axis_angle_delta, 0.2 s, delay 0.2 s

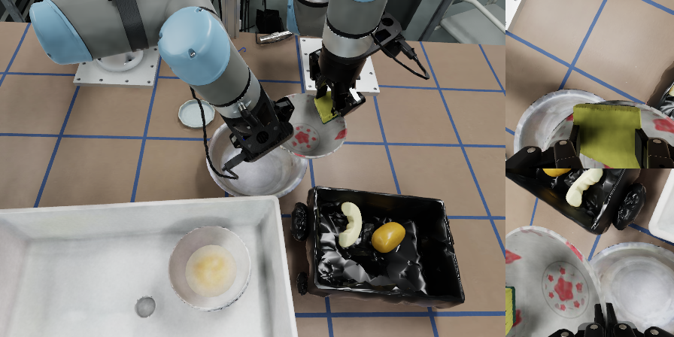R 494 96 272, -21 42 -88, 37 -80 -47, 6. L 426 206 297, -11 9 -99, 87 48 -5, 47. Camera 870 18 798, -50 6 -86, 1 100 6

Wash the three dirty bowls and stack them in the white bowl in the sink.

right position: 0.0 0.0 0.0; gripper: 0.0
left position: 0.2 -0.3 0.0; rotation: -0.73 -0.41 -0.55 1.6; gripper: 0.7
